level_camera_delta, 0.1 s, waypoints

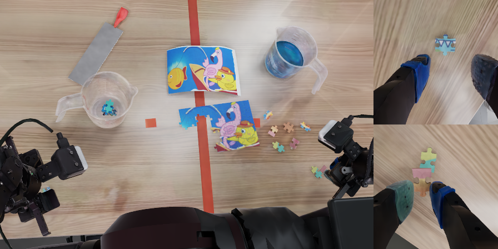R 421 804 196, -16 98 15, 67 0 74, 13. L -111 805 144, 19 98 9, 44 -1 -90, 33. Camera 853, 16 93 32, 99 -17 0

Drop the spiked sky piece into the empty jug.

R501500500500500500498 L499500502501499500501
